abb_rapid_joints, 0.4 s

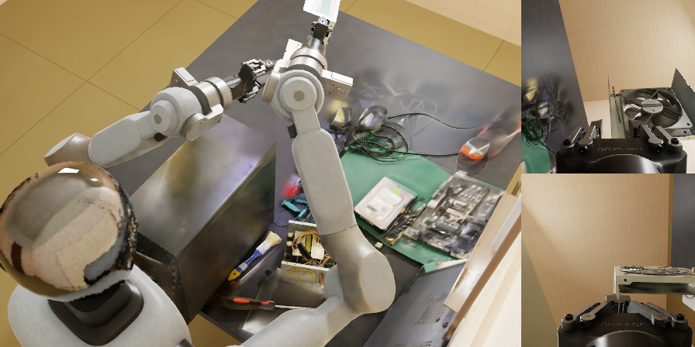R joints 11 86 -18 81 143 37 51, 721 137 603, 86 46 -22, -29 10 -95, 2. L joints 21 -50 -3 -121 -115 -32 -77, 630 194 488, 95 -1 -30, 29 -14 95, 35. Camera -145 -450 1473, 44 39 -81, 66 -75 0
T_ROB_R: MoveAbsJ [11.3,86.0,-18.2,81.4,143.3,37.4,50.5], vmax, fine, tool0;
T_ROB_R: g_MoveTo 2.5;
T_ROB_L: MoveAbsJ [21.1,-49.8,-3.2,-121.2,-114.5,-32.0,-77.2], vmax, fine, tool0;
T_ROB_L: g_MoveTo 35.4;

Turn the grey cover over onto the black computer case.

T_ROB_R: MoveAbsJ [11.5,85.6,-18.2,81.4,143.1,37.1,50.3], vmax, fine, tool0;
T_ROB_R: g_MoveTo 0.0;
T_ROB_L: MoveAbsJ [21.2,-49.9,-3.4,-121.0,-114.4,-31.9,-77.3], vmax, fine, tool0;
T_ROB_L: g_MoveTo 33.6;
